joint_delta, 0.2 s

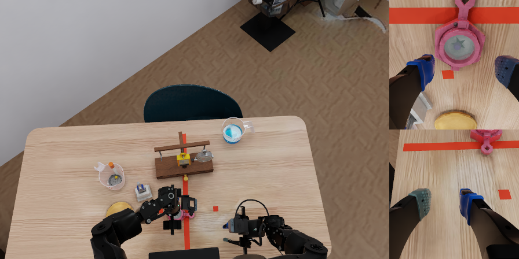R joints 24 59 -72 70 4 32 43, 166 -133 73, 6 79 -61, 100 -7 0, 34. L joints -46 -19 77 72 -32 -35 61, 250 42 58, 2 -5 -100, -100 3 -2, 69. Camera -29 -26 1299, 44 -2 -90, -6 -100 -1

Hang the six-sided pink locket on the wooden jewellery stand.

R501499497498495501503501 L483582516449499498603507
